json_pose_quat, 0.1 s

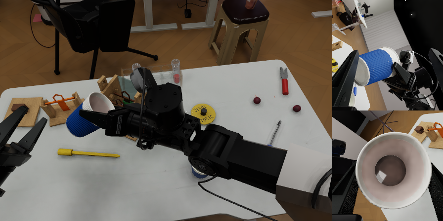R 347 114 298, 53 84 -15, 54 -46 -70, 71. L 330 229 324, 76 -62 21, -33 -9 94, 85. Camera 74 13 688, 54 -9 -84, -16 -99 0
{"right": {"position": [0.347, 0.114, 0.298], "rotation": [0.511, -0.753, -0.085, -0.406], "gripper": 0.071}, "left": {"position": [0.330, 0.229, 0.324], "rotation": [0.648, 0.601, 0.189, 0.429], "gripper": 0.085}}

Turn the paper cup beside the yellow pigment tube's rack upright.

{"right": {"position": [0.341, 0.124, 0.277], "rotation": [0.476, -0.774, -0.108, -0.403], "gripper": 0.069}, "left": {"rotation": [0.648, 0.601, 0.189, 0.428]}}
